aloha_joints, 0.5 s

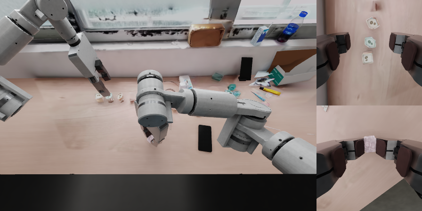R joints 153 -111 12 80 60 -104 -35, 331 34 50, 0 3 -100, -79 -61 -2, 26. L joints -147 -75 140 -79 -57 102 35, 599 283 137, 2 -16 -99, -99 -10 -1, 101. Torso joints 323. Base. Head 0 58. Camera 65 -1 794, 53 0 -85, 0 -100 0
[-2.565, -1.312, 2.444, -1.387, -0.991, 1.774, 0.603, 0.99, 2.669, -1.942, 0.213, 1.404, 1.042, -1.818, -0.615, 0.26, 0.323, 0.000, 0.000, 0.000, 0.000, 1.011]

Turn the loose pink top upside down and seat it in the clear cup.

[-2.529, -1.272, 2.359, -1.425, -1.067, 1.753, 0.610, 0.99, 2.622, -1.797, 0.270, 1.626, 0.990, -1.783, -0.605, 0.25, 0.323, 0.000, 0.000, 0.000, 0.000, 1.011]
